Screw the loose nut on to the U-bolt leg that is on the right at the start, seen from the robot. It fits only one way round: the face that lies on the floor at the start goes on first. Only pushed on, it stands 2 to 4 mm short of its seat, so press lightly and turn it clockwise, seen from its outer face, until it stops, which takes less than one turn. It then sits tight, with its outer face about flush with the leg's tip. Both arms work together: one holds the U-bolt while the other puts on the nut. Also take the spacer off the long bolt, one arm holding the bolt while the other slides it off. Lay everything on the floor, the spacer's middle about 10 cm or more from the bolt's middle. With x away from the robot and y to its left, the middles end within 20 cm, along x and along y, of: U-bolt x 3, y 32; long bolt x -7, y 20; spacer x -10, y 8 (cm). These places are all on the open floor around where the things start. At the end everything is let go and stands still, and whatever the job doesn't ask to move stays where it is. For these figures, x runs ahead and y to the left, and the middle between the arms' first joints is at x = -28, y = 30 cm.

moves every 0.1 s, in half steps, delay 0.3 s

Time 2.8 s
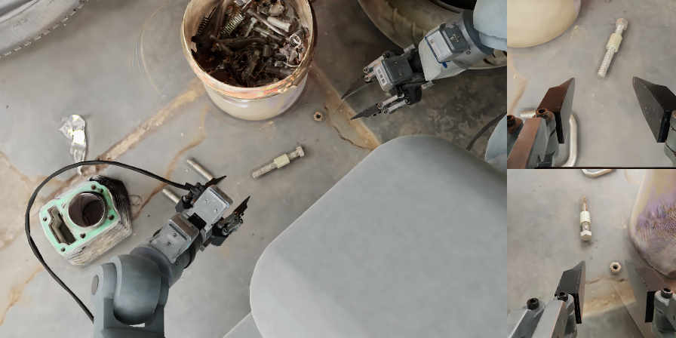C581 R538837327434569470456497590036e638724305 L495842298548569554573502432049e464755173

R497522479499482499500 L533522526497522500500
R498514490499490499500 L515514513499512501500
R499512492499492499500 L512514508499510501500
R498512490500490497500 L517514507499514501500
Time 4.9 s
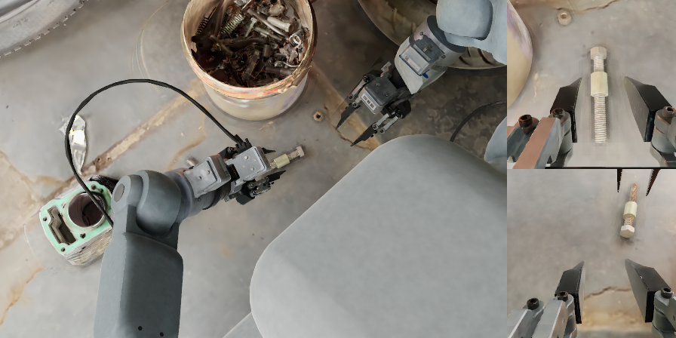C581 R538847318447571453434500575036e629733310 L512852309563570532545501411034e461762203

L502518504e491498516
L502516504e487496515
L500516500
L500516500
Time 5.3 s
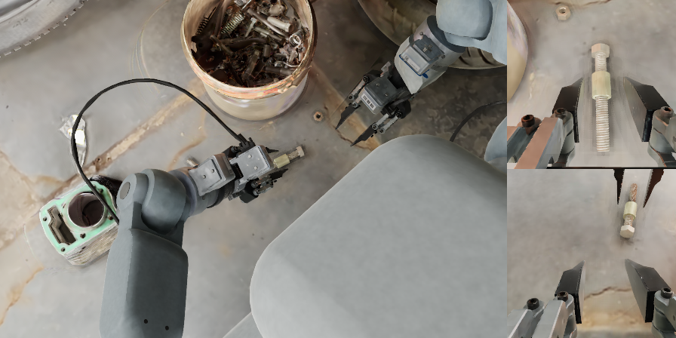C581 R538847318447571453434500575036e629733310 L513856311563570533546501411033e463763205

L503514503
L502508504
L499504501
hold
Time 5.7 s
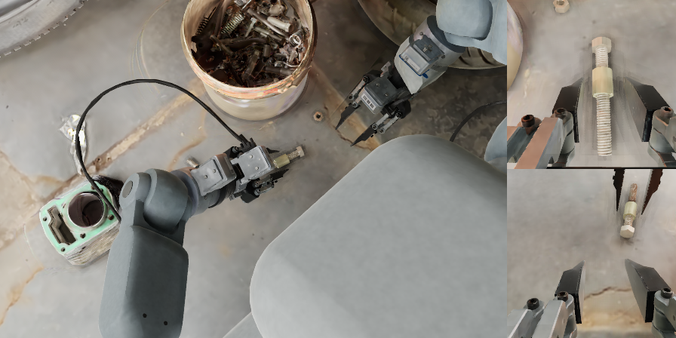C581 R538847318447571453434500575036e629733310 L513859311563571532545501411033e461762207

hold
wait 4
L500500500500500500467
L500500500500500500467
L500500500500500500479
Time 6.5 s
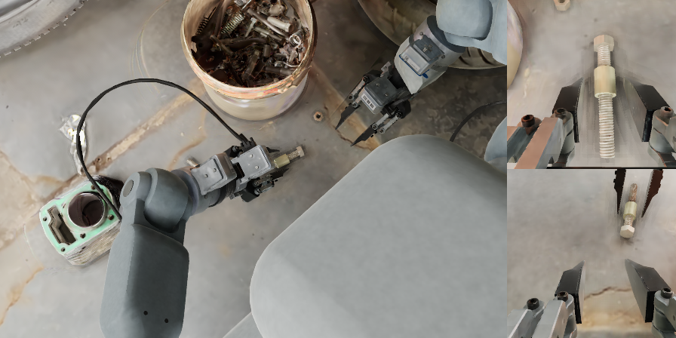C581 R538847318447571453434500575036e629733310 L513860311563571532545501411033e462762208

L500500500500500500484
L500500500500500500484
L500500500500500500484
hold
